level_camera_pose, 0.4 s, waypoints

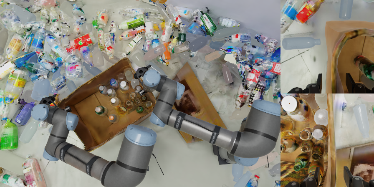R 53 1198 207, 0 100 0, 80 0 60, 44. L -439 1218 54, 0 100 0, 80 0 60, 44. Camera 1550, 0 99 15, 100 0 0
R513799302500600500580500560044 L390805263500600500580500560044

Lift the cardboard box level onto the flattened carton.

R514800302500600500580500560040 L390805263500600500580500560040
